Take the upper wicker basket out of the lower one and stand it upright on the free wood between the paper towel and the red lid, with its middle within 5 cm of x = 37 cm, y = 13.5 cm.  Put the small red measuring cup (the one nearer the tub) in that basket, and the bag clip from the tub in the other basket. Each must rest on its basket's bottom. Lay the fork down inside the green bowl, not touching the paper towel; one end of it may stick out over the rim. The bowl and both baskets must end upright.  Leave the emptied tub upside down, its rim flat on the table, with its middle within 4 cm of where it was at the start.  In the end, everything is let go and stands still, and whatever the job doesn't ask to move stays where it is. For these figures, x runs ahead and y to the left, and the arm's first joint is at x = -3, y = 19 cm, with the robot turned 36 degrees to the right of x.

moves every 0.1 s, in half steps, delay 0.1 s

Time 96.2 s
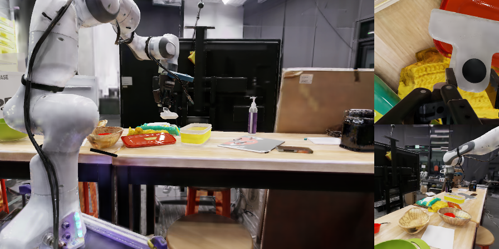C508 R470523531492599493430489429033e424438429

R410496510502534492490
R411496511505534492490
R412498513505534492490
R412498513505534492490
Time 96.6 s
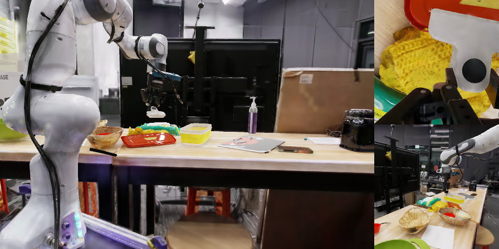C508 R456522534491599492421489440033e421437428

R410498514506534494490
R410498517508534493490
R410498517508534493490
R408498518507534496490
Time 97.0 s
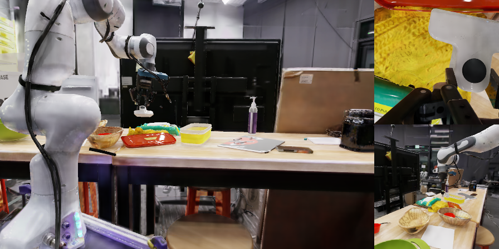C508 R443522537492599493413489452033e418437427

R408498518507534496490
R408498518507534496490
R408500518507534496490
R408500518507534496490
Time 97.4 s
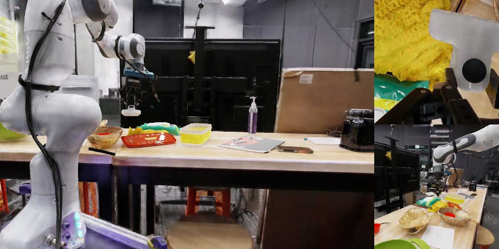C508 R429521540492599494407490464033e416437427

R407498520507534496490
R407498520508534498490
R408498522508534498490
R410500526506536499490
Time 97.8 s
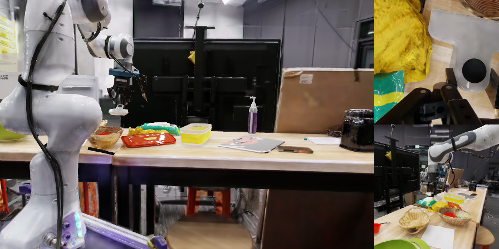C508 R415521543492600495403491477033e414437427

R410500528506536499490
R409500531506534499490
R408498537505534497490
R406498538505534497490
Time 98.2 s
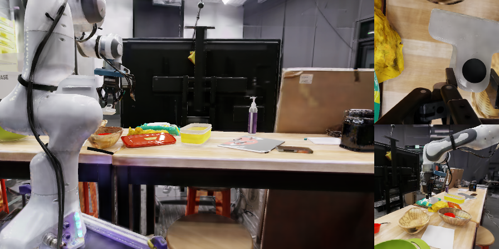C508 R401521545492600496401492492033e412437428

R407498539505534497490
R411502542505534497490
R415506541505532497490
R426518540507528496490
